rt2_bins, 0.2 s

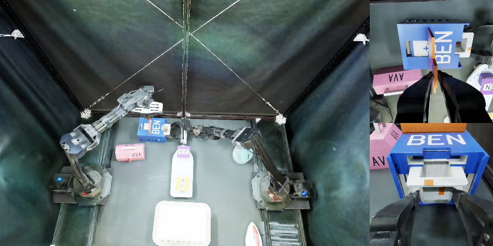R 309 88 35, 1 98 -19, 100 -1 0, 44. L 311 177 198, 4 -2 -100, 0 -100 2, 4. Camera -220 6 1255, 43 -1 -90, 2 -100 2

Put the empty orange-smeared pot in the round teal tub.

0 128 117 128 128 128 128 133 128 128 129 128 128 128 255
